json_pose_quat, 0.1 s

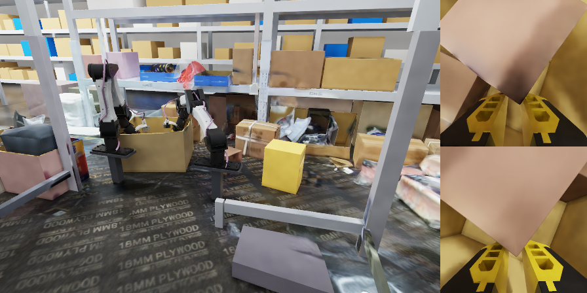R 357 112 137, -28 33 -90, 78 62 -2, 17. L 225 258 138, 32 -42 -85, -79 -61 1, 17. Camera -907 -541 665, 89 25 -38, 28 -96 0
{"right": {"position": [0.357, 0.112, 0.137], "rotation": [0.204, -0.425, -0.877, -0.090], "gripper": 0.017}, "left": {"position": [0.225, 0.258, 0.138], "rotation": [0.125, 0.864, -0.421, 0.248], "gripper": 0.017}}

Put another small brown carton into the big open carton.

{"right": {"position": [0.325, 0.160, 0.116], "rotation": [0.244, -0.366, -0.890, -0.119], "gripper": 0.016}, "left": {"position": [0.235, 0.243, 0.121], "rotation": [0.139, 0.853, -0.421, 0.276], "gripper": 0.016}}
